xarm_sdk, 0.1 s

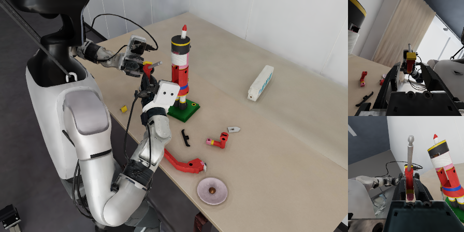R 198 -28 220, 34 89 30, 88 -19 -43, 15. L 210 13 223, -1 -92 40, -88 19 43, 42. Camera -66 -547 624, 40 61 -69, 83 -56 0
right.set_servo_cartesian([197.5, -27.8, 220.4, -55.3, -58.8, -51.4])
right.set_gripper_position(155)
left.set_servo_cartesian([210.3, 12.8, 223.0, 47.5, -54.1, 36.2])
left.set_gripper_position(439)

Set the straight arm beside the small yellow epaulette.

right.set_servo_cartesian([197.3, -27.7, 220.6, -55.5, -58.9, -51.3])
right.set_gripper_position(0)
left.set_servo_cartesian([207.2, 3.6, 229.0, 46.9, -54.2, 36.3])
left.set_gripper_position(438)
